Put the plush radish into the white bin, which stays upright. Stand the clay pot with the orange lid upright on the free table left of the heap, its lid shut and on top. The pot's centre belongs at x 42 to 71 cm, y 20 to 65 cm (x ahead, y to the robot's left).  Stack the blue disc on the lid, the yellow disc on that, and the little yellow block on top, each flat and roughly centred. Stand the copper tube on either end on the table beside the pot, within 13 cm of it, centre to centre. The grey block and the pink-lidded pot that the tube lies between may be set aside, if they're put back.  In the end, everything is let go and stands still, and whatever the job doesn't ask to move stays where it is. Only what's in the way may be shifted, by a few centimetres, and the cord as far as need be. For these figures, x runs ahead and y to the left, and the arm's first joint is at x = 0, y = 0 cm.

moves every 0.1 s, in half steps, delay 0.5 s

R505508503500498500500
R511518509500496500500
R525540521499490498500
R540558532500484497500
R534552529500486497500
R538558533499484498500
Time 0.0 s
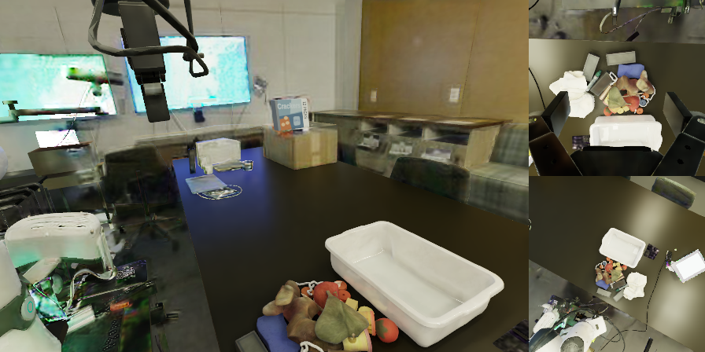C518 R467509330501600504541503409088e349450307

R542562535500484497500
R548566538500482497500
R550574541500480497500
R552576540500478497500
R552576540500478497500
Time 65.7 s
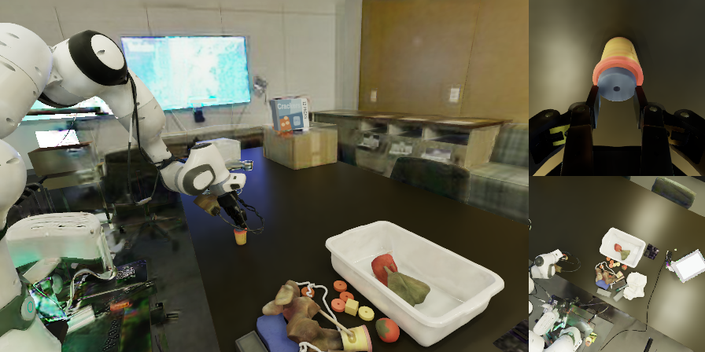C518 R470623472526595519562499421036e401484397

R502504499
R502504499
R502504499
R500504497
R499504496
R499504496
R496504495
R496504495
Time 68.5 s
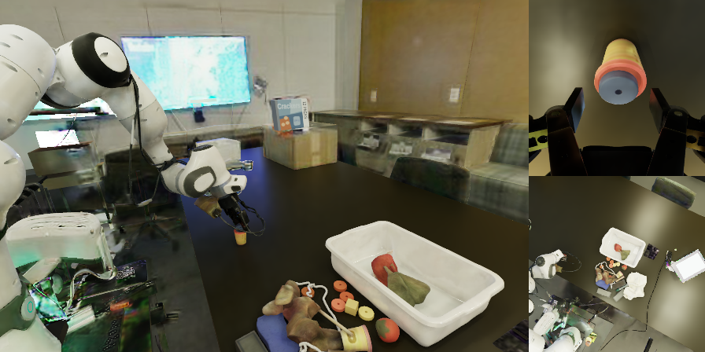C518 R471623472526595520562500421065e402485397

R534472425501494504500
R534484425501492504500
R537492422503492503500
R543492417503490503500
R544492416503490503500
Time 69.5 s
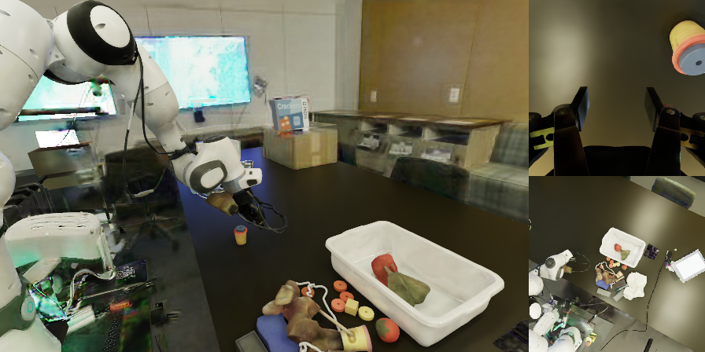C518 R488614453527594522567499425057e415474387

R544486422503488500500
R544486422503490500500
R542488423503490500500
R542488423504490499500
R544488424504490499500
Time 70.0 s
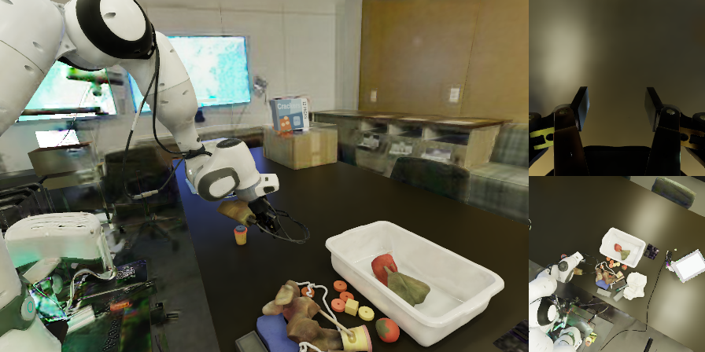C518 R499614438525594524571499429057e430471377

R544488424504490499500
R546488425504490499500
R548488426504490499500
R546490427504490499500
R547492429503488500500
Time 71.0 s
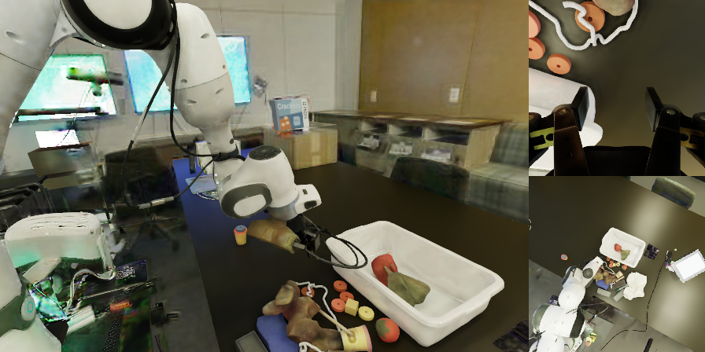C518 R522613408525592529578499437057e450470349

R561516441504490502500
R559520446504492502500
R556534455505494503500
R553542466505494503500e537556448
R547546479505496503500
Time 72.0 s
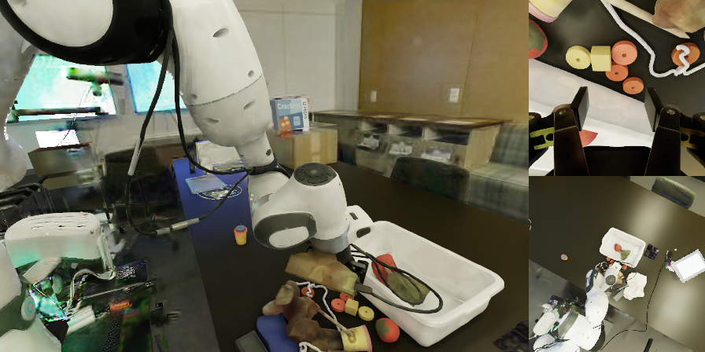C518 R541618381523592532583498445057e460477326

R518522509
R515518506
R511518507
R506520508
R504518507
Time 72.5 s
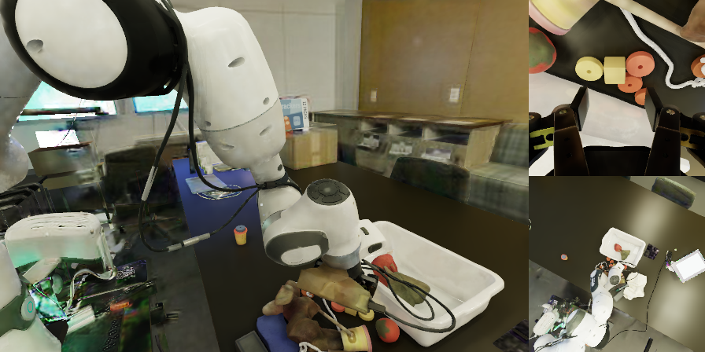C518 R545624380523592533583499445057e464483324

R504514507
R505508506
R507502505
R507500505
R507500505
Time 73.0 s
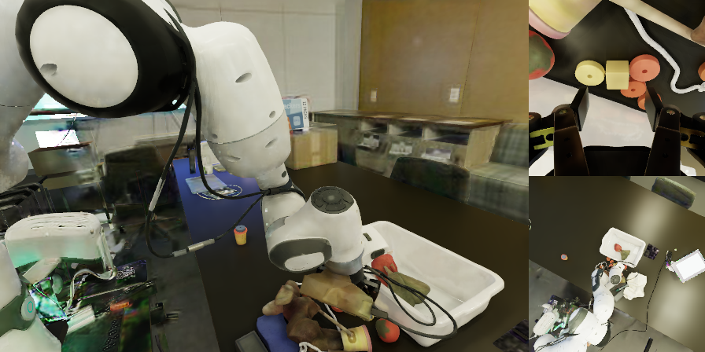C518 R545627380522592534584500445057e465486324

R504502505
R503502503
R501502504
R501502504
R501502504
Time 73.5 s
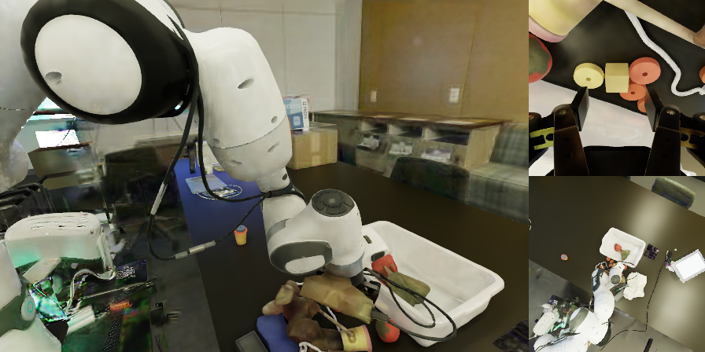C518 R546628380522592534584500445057e466487324

R501500504
R503500503
R503500503
R501500504
R501502504
R501502504
R505506506
R511508509
R512518514
R512524514
R510524512
R508524509
R508524506
R507522505
R508520504
R505518503
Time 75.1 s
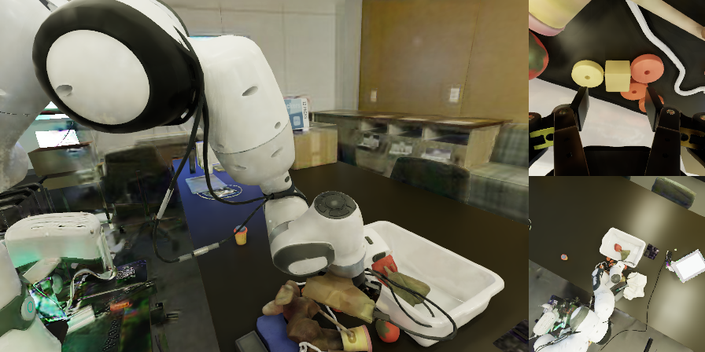C518 R547630382522591534584500446057e466489325

R503516500
R503512500
R503508497
R504504499
R506502498
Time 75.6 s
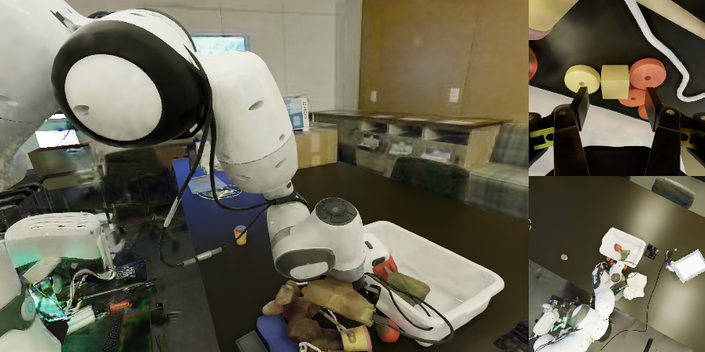C518 R547633384522591535584501446057e468493326

R504502499
R504502499
R503502497
R503502497
R505502496
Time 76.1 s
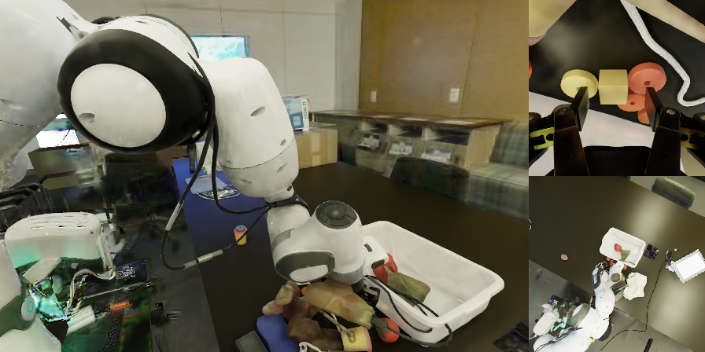C518 R547635384521591535584501446057e468494326

R503502497
R503502497
R503502497
R503502497
R503502497499500498460
R504502499499500498460
R504500499499500498460
R503500500499502498460
R503500500499502498466
R503500500500502500475
R502500499500502500475
R502500499500502500475
hold
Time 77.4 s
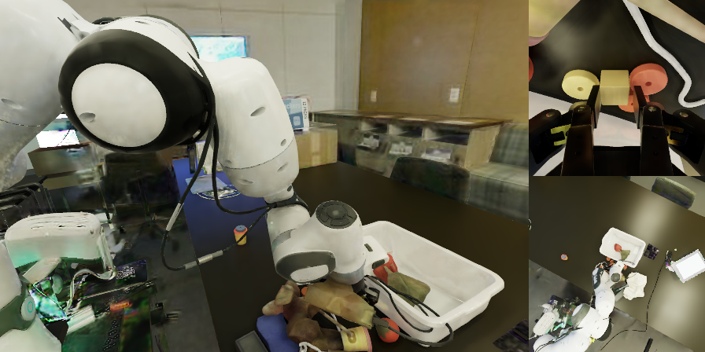C518 R547635384521592534584500446030e468494326

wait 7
R496496498
R491490495
R489474493
R489458491
R490446488500508500490
R493436485500514500490
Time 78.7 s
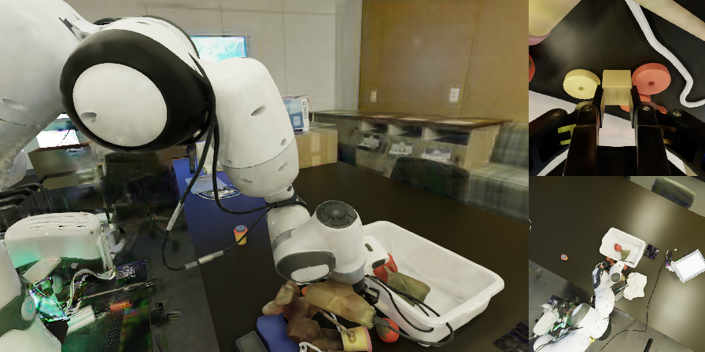C518 R548635384522592534584500446026e468494326

R496444483498526501490
R502458480498538501490
R505472481498546501490
R506480485498550501490
R507484486498552501490
R508486485500552503490
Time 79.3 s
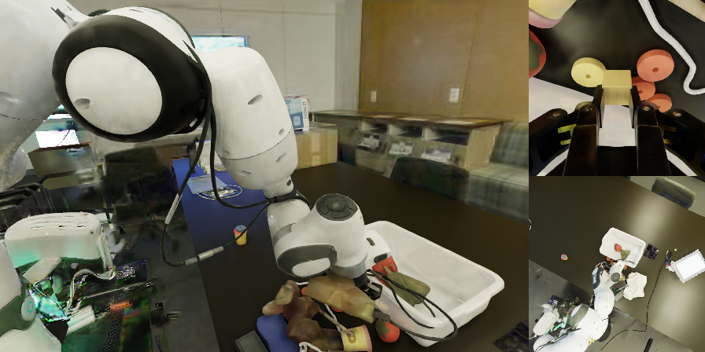C518 R550630383524591533582500442026e467491327

R504486486501536502490
R505490491501526502490
R507498489501518502490
R508504488501516502490
R508506491501514502490
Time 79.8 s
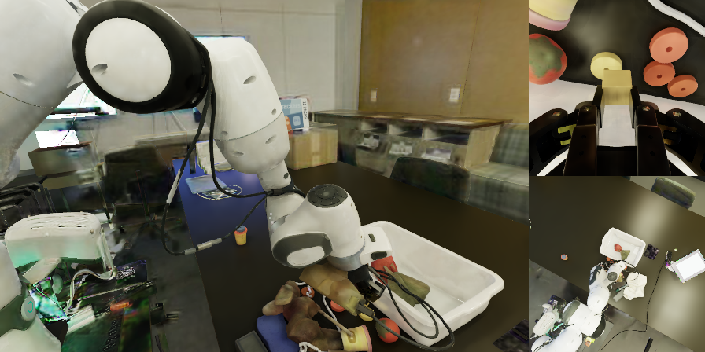C518 R553627381533591524559500420026e465488337

R502512496501510502490
R497518497500506503490
R496518498
R496514498
R496510498
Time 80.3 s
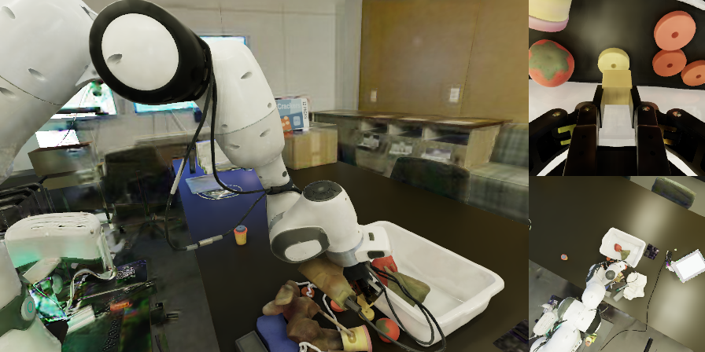C518 R555627380536591520549500413026e463488343

R496508498
R496506495
R496506495
R495506497
R495506497
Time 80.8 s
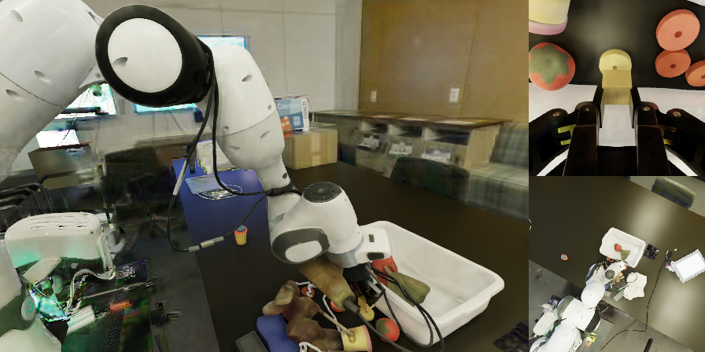C518 R556628380536591519548499412026e463488345

R495508497
R495508497
R495508497
R495506497
R495506497
R494506500
R494506500
R494504500
R501508502
R505512503
R505512503
R501516502
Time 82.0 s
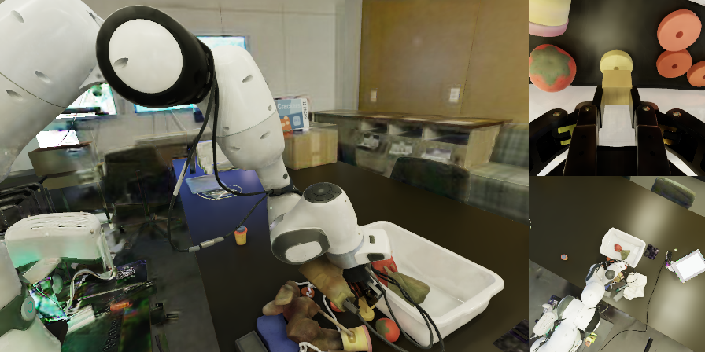C518 R556628379536592519547499412026e463489345

R498520501
R497522500
R494522500
R494520500
R494514500
R497508500
R497504500
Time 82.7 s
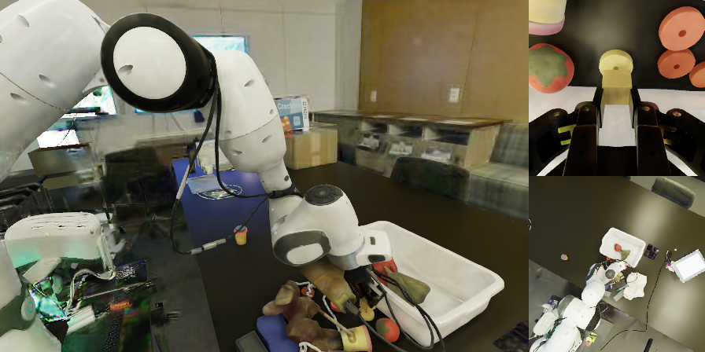C518 R557630380536591519547499412026e464490345

hold
R497504500
R497504500
R497504500
R497504500
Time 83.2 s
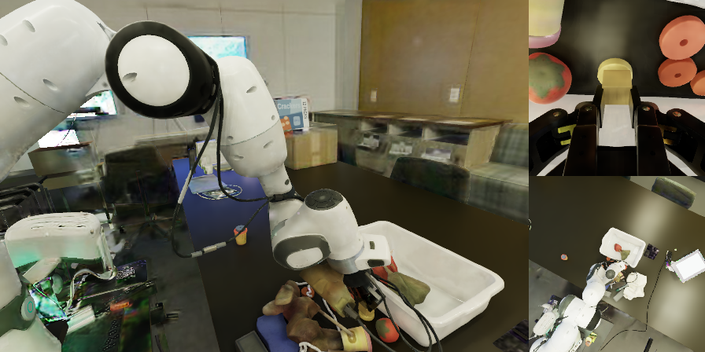C518 R556632380535592518547500412026e464492345

R497504500
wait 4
R498500501500498500522
R498500501502498499522
R498500501502500499522
R500500500502500499513
hold
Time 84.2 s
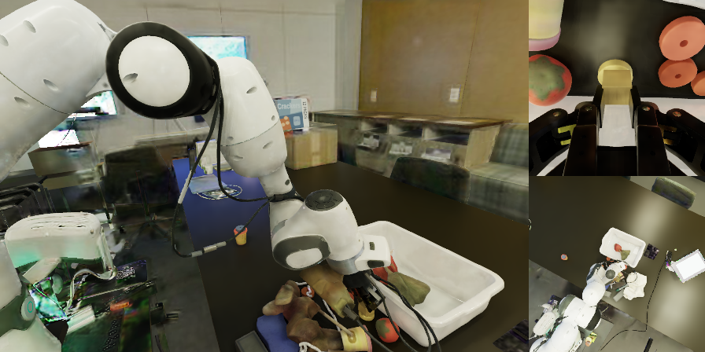C518 R556632380535592518546500411026e464492345

hold
hold
hold
hold
hold
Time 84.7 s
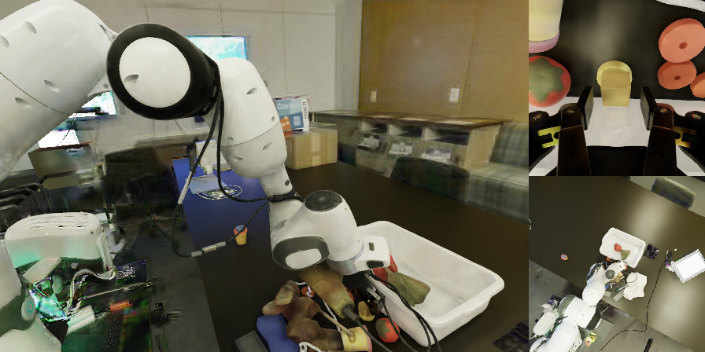C518 R556633380535592518547500412048e464492345

hold
hold
R503506503
R507510505500500497500
R507518505
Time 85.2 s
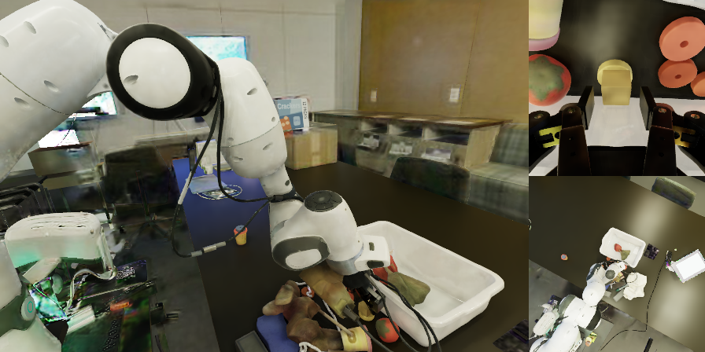C518 R556633380536592519547500412047e464492345

R507522505502500496500
R507524502503500495500
R507520502503500495500
R504518499
R502516499502498496500
